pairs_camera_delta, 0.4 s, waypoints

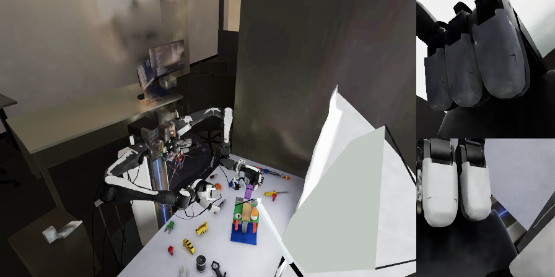R 41 304 1193, 65 69 32, 5 38 -92, 95, tips 28 134 76, 31 13 84, 22 77 10, 38 76 -3, 52 74 -17. L 209 247 1219, -14 21 -97, 99 11 -12, 27, tips 33 -94 74, 33 -41 76, 21 -71 12, 36 -70 -1, 51 -70 -13. Camera 1092, 0 -85 -53

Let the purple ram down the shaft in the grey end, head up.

R: position x=+20 y=-21 z=+1 rotation rx=-8.3 ry=-1.5 rz=-14.8 | L: position x=-5 y=+2 z=-3 rotation rx=-1.3 ry=+1.6 rz=-1.2 grip=-27 index index_x=+0 index_y=+0 index_z=+0
